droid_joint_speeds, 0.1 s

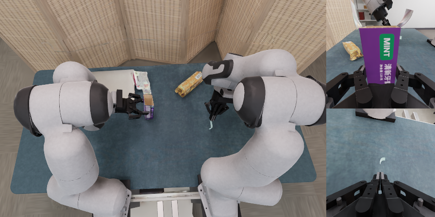R joints -21 14 12 -139 7 116 122, 328 -268 78, -56 23 -80, 7 97 24, 1. L joints -18 21 22 -144 -85 100 119, 397 66 108, 1 -95 -33, -100 -1 -1, 53. Camera -44 -3 1078, 40 -2 -92, -7 -100 -1

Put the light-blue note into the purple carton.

[0.01, -0.11, 0.04, -0.05, 0.06, 0.00, -0.09, 1.00, 0.00, 0.00, 0.00, 0.00, 0.00, 0.00, 0.00, 0.38]
